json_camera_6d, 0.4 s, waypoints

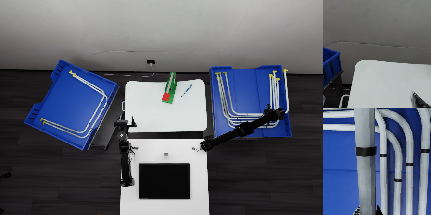R 863 56 1614, 30 -5 95, 1 100 5, 13. L -271 70 1510, 4 -93 36, 100 1 -8, 88. Camera 1712, -2 -20 -98
{"right": {"position": [0.863, 0.056, 1.614], "rotation": [0.953, 0.001, -0.303, 0.013, 0.999, 0.045], "gripper": 0.013}, "left": {"position": [-0.271, 0.070, 1.510], "rotation": [-0.073, -0.362, -0.929, 0.997, 0.011, -0.082], "gripper": 0.088}}

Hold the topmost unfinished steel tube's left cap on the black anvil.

{"right": {"position": [0.863, 0.056, 1.614], "rotation": [0.953, 0.019, -0.301, 0.048, 0.975, 0.215], "gripper": 0.000}, "left": {"position": [-0.271, 0.070, 1.510], "rotation": [-0.072, -0.362, -0.929, 0.997, 0.011, -0.082], "gripper": 0.088}}
